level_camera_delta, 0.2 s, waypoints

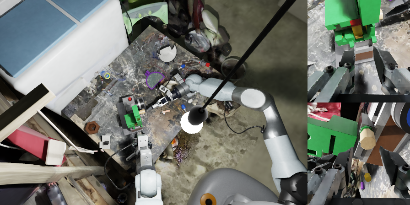R -27 1008 311, -86 8 -51, -8 95 29, 37. L -73 954 174, -18 63 75, 98 15 11, 24. Camera 1099, 0 94 33, 100 0 0

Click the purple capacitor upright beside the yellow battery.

R500500500500500500501 L499507488488512510513
